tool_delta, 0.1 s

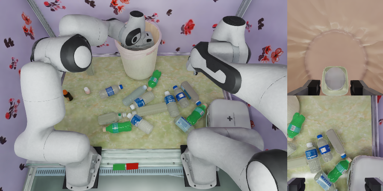R 283 619 464, 0 100 2, 100 0 -1, 78. L -45 787 750, -1 100 0, 97 1 25, 38. Camera 938, -1 87 48, 100 2 0

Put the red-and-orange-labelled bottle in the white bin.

R500500500500500500501 L501501499499500500514
